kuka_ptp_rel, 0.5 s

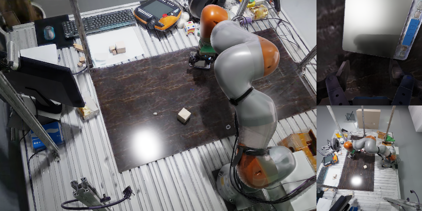R joints 1 55 -14 -64 13 62 5, 674 -73 41, 0 -1 -100, -28 -96 0, 65. Camera -88 536 1349, 40 -20 -89, -32 -94 7

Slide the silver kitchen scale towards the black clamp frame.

PTP_REL {A1 -1.42, A2 2.67, A3 3.88, A4 5.85, A5 -3.62, A6 2.25, A7 -16.12}
GRIP(64.1)
